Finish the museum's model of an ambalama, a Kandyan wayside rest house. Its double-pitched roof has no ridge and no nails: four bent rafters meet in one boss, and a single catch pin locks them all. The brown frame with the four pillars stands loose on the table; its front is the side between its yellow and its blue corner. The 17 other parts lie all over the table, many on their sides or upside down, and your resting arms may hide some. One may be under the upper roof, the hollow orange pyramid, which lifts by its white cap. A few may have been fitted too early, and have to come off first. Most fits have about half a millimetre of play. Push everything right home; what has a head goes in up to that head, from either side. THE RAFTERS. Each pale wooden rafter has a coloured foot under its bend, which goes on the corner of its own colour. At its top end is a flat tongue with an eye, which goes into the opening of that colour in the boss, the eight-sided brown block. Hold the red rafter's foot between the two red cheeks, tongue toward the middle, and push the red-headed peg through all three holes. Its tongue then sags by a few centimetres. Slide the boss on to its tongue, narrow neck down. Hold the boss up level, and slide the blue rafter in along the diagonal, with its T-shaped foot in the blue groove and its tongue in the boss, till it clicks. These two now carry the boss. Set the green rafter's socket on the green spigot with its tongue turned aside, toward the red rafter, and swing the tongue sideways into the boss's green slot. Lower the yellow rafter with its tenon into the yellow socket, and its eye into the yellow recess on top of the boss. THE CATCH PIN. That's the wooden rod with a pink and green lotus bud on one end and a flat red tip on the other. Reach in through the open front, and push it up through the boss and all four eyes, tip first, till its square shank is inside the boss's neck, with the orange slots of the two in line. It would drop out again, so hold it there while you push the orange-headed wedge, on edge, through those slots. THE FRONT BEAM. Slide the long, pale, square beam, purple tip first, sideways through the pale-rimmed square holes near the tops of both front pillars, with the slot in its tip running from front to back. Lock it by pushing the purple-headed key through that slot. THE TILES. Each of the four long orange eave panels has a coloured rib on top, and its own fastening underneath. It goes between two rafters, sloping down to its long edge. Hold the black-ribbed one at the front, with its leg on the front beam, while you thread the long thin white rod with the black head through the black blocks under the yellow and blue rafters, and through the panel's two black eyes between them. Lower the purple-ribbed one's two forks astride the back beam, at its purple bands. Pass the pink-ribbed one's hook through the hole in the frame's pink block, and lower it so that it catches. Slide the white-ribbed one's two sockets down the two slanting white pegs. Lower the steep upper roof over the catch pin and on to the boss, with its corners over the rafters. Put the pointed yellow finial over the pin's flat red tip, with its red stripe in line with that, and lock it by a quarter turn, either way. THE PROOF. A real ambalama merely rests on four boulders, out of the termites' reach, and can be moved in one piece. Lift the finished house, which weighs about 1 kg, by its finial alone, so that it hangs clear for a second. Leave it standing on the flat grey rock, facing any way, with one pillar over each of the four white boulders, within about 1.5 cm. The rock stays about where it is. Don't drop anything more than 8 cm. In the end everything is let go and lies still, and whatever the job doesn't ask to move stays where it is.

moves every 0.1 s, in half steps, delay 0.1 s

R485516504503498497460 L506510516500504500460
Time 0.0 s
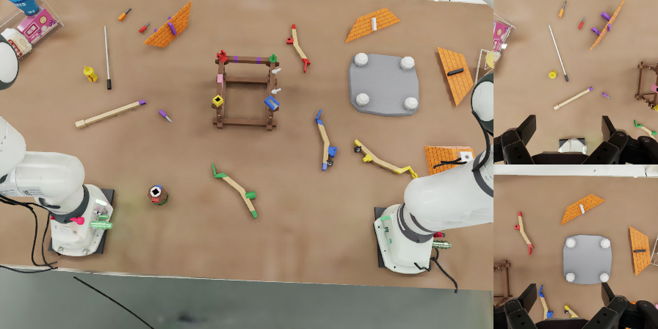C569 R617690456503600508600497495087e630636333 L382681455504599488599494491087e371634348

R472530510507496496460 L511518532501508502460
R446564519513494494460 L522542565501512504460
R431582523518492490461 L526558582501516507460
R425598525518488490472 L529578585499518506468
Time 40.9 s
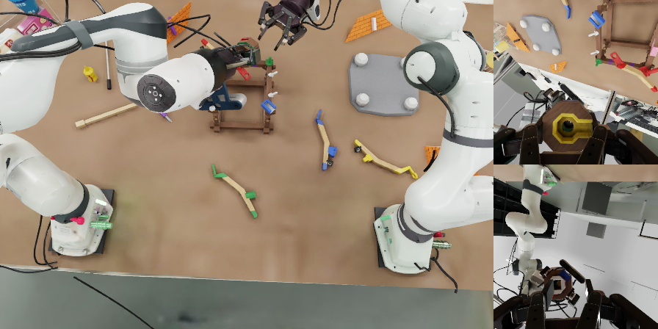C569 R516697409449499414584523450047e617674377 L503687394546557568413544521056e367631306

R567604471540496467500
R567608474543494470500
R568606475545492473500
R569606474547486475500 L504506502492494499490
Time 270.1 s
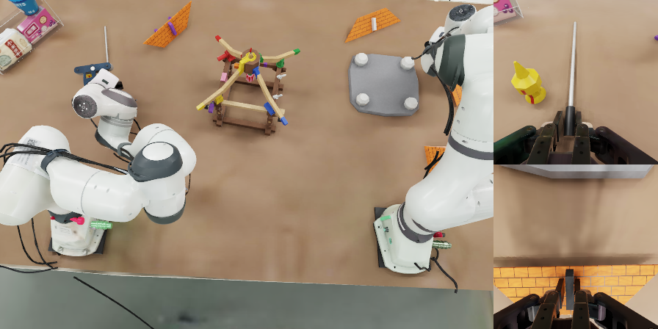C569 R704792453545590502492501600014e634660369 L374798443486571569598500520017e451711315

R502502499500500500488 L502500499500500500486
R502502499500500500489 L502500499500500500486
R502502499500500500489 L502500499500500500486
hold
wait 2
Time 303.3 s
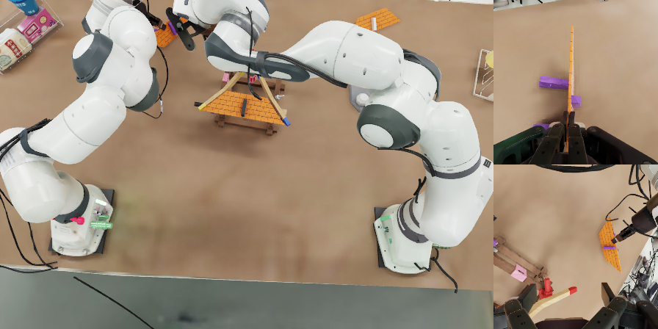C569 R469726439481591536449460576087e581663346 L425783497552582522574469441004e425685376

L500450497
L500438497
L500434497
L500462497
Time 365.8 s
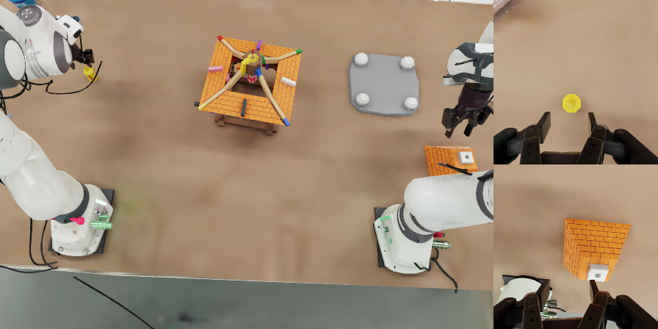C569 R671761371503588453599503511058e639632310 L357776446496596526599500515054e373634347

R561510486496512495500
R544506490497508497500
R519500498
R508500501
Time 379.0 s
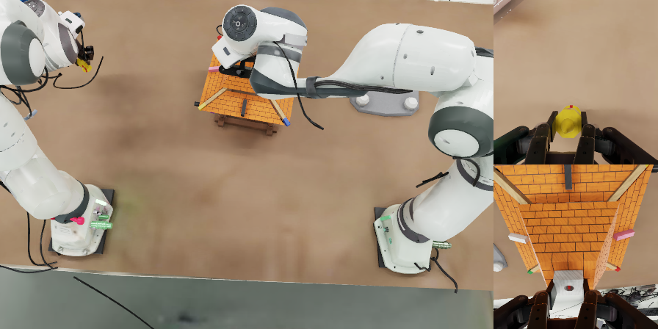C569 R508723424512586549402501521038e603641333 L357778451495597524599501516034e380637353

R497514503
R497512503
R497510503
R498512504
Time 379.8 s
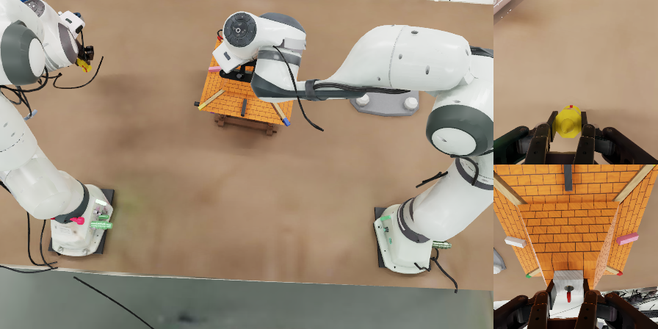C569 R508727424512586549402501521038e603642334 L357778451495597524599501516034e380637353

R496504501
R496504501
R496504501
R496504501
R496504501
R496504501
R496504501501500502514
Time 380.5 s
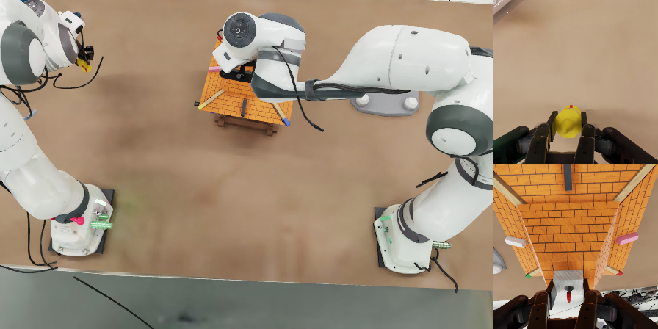C569 R508727424512586550402501521038e603642334 L357778451495597524599501516034e380637353

R496504501500500503509
R497504500498500501509
hold
R504496502
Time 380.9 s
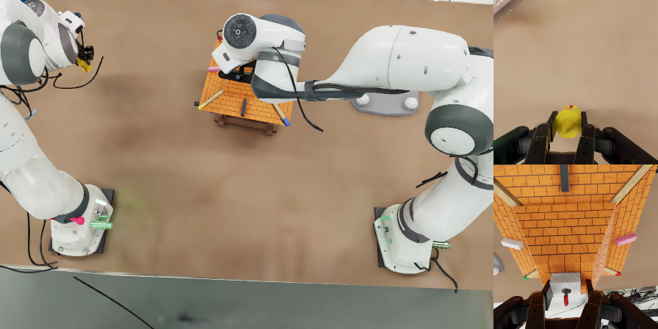C569 R507728424511586550402500521047e603642334 L357778451495597524599501516034e380637353

R503496500
hold
hold
hold
hold
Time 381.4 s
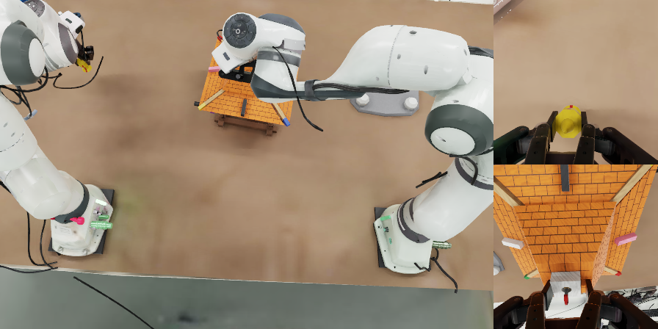C569 R507728424511586549402500521047e603642334 L357778451495597524599501516034e380637353

hold
R501488494
R498480488
R498468481
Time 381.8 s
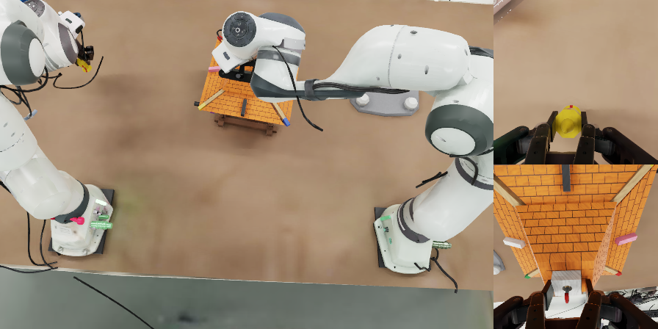C569 R507727424511586549402501521047e603642333 L357778451495597524599501516034e380637353

R498466478
R498460476
R497456474
R497456474
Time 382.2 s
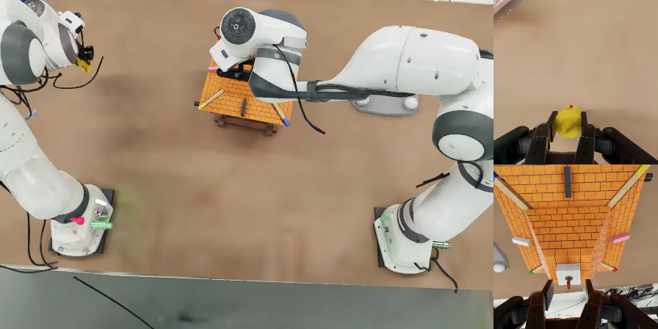C569 R507719419511586549402501521047e604640330 L357778451495597524599501516034e380637353

R497460477
R498480488
R500494497
R501504502
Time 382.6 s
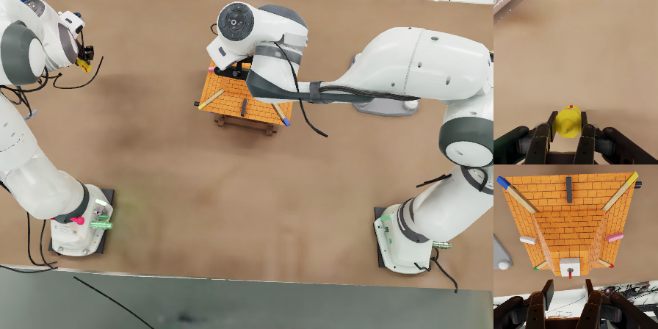C569 R506712416511586549402501521047e605639328 L357778451495597524599501516034e380637353

hold
hold
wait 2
R501488489506498498500 L516488507
R499476477510494497500 L534476513499504498490
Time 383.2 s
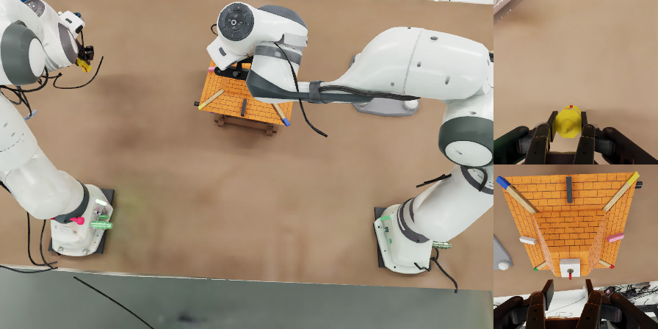C569 R506712416511586550402501521047e606639327 L357777451495597524599501516034e380636352

R502454452520492496500 L570450525499506496490
R505438439526490494500 L586432533501508494490
R508432431529488494500 L601424531499508496490
R509434436527490496500 L600430524496508495490
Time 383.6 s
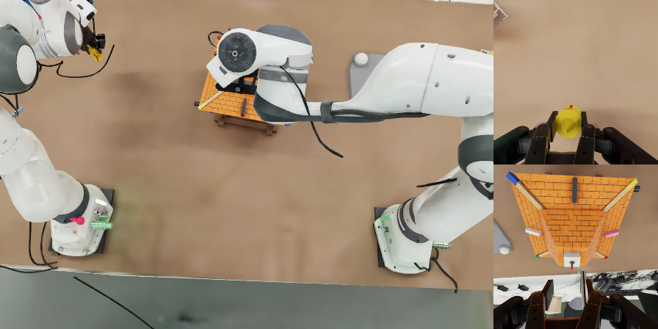C569 R506702405510577563401502513047e611636319 L372767457499597525599498510034e378634348

R514434442529490497500 L600430521496508495490
R513434440529490497500 L603430519497508497490
R512440446526490500500 L605432512497508497490
R513450456523492499500 L607434510497508497490
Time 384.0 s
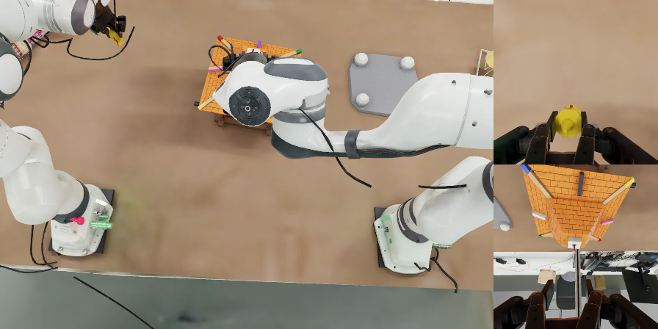C569 R507687392505563578400502505047e619633307 L395752462504597524600495504034e375633343

R510466474516494500500 L605436505496508498490
R506478479511496501500 L608436502497508500490
R504488492 L608438496498508501490
R500496497 L607440495498508501490
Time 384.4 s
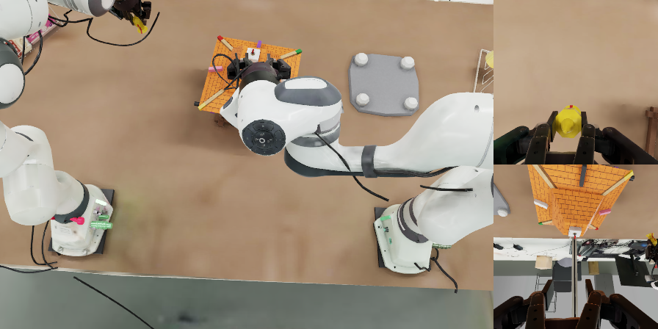C569 R509681386502554584400502501047e624632301 L419738463507597522600494497034e377633342

L606442488497508503490
L608442484497508503490
L609446475498506501490
L608448471498506501490
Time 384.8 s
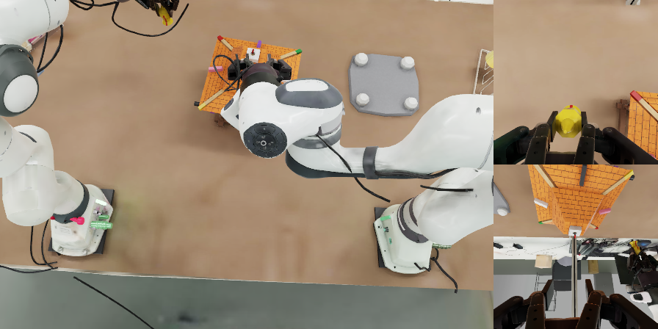C569 R509681386501554584400501501047e625632300 L443726460507598521599495490034e384633342

L606452465500506503490
L606452462501504504490
L607456454501504504490
L603458449501504504490e551512484
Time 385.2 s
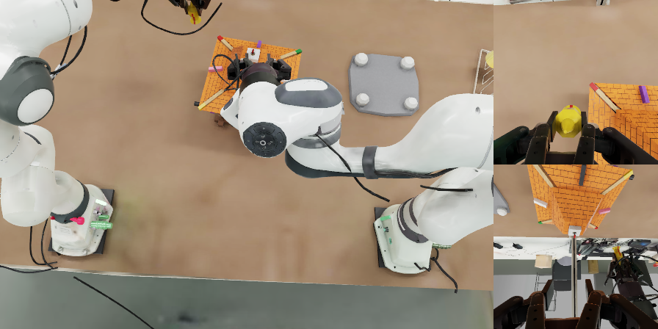C569 R509680386501554584400501501047e625632301 L467716452507598521599496485034e392635340

L602460445503502503490e550514479
L604462441503502503490
L594468435504502505490
L590472434
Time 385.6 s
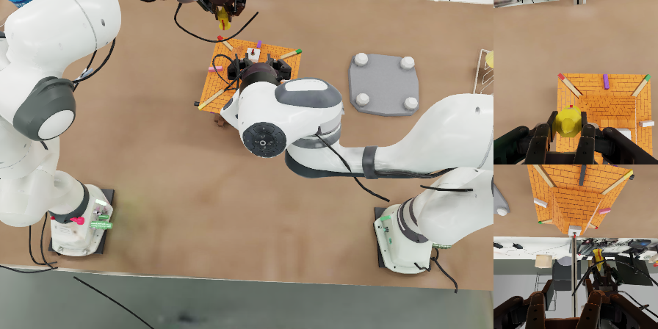C569 R509680386501554584400501501047e625632301 L489708439505597522598499482034e402638337

L579486435504500502490
L565498444504500502490
L539516463
L523522478
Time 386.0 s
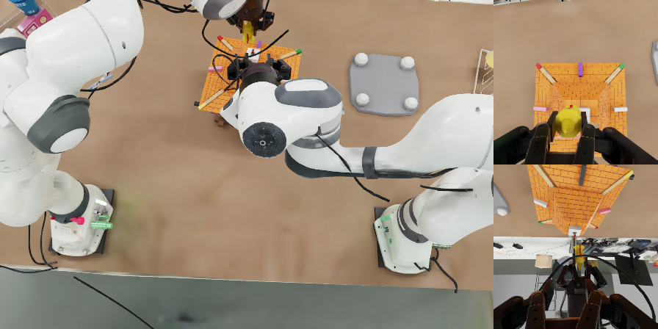C569 R509680386502554584400501501047e625632301 L506707425504597524598500481034e409640333

L506522495503500500490
L505518496
L502506499
hold
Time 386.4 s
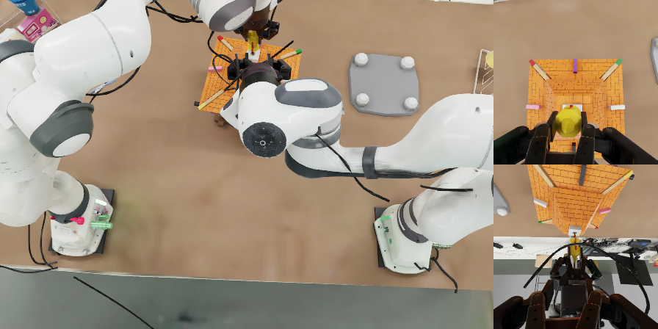C569 R509680386502554584400501501047e625632301 L508711423504597525598501481034e410641332

L497496503
L497498503
L497498503
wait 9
L501498494
L501498492
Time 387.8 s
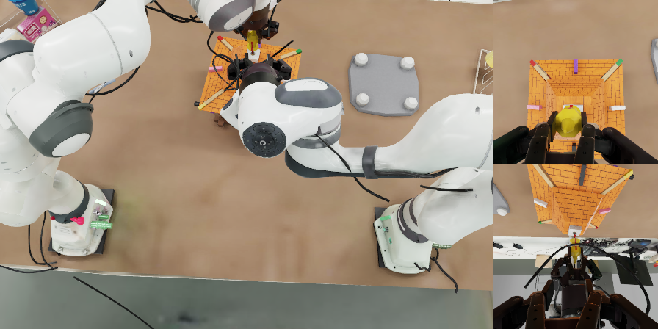C569 R509680386502554584400501501047e625632301 L508711423504597526598501481034e410641332

L499500493
hold
hold
hold
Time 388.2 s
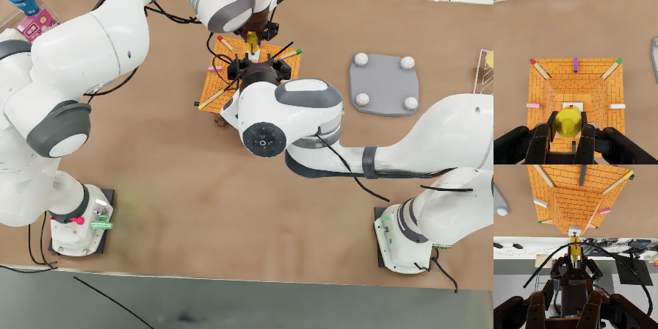C569 R509680386502554584400501501047e625632301 L508711422504597526598501481034e409640332

hold
L500498500
L502498499
L502504499
L502512499
L501512502
L501512502
L501512502
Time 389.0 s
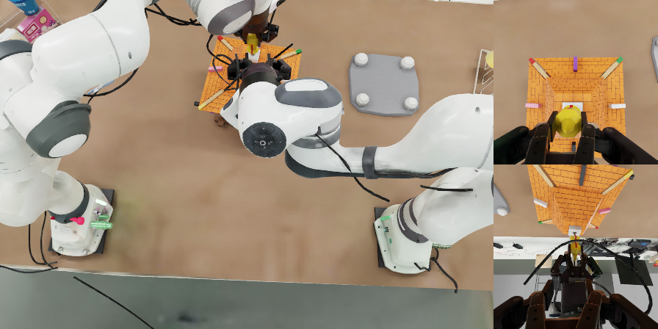C569 R509680386502554584400501501047e625632301 L508712422504597526598501481034e409640332

L501512502
L503512500
L503514500
L501514502
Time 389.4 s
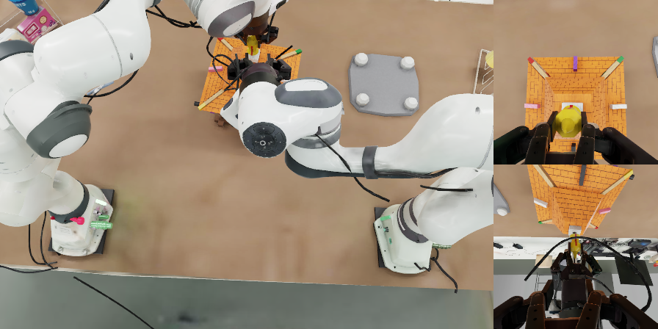C569 R509680386502554584400501501047e625632301 L508714422504597526598501481034e409641332

L501514502
L503514500
L503512500
L501508502
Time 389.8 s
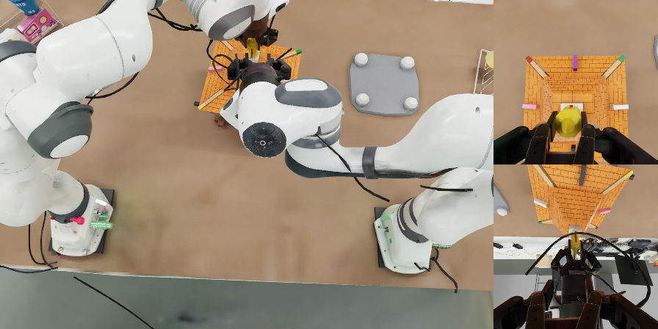C569 R509680386502554584400501501047e625632301 L508717422504596526598501481034e410641331

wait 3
L501500502
hold
L501500502500516500490
L503500500500532500490
L500500500499538498490
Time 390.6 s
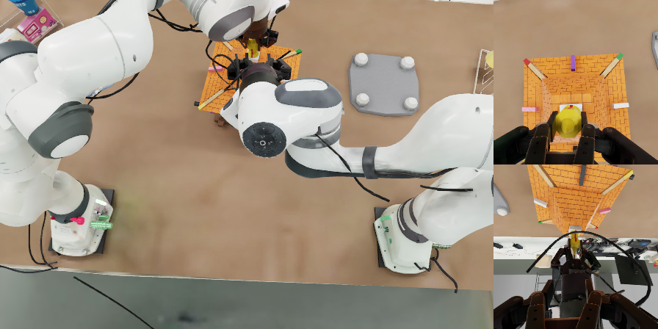C569 R509680386502554584400501501047e625632301 L508717422506596526596502473034e409641332

L500500500499538498490
L500500500500538500490
L500502500500538500490
L500502500499536498490
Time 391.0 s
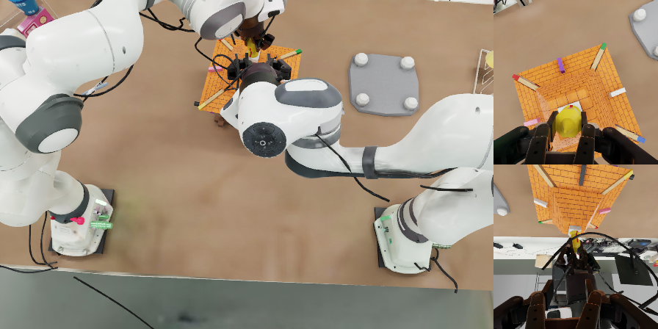C569 R509680386502554584400501501047e625632301 L508717422513596523584502446034e405639333

L500502500499536498490
L500500500500538500490
L500500500500538500490
L500500500497538500490
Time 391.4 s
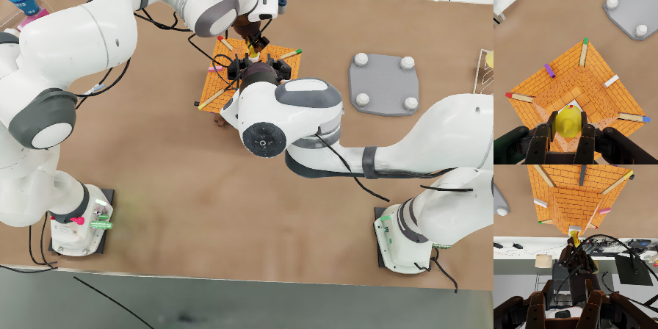C569 R509680386502554584400501501047e625632301 L508717422519596519566502425034e403638335

L498502501497538500490
L498500501500538500490
L498500501500536500490
L498502501500536500490
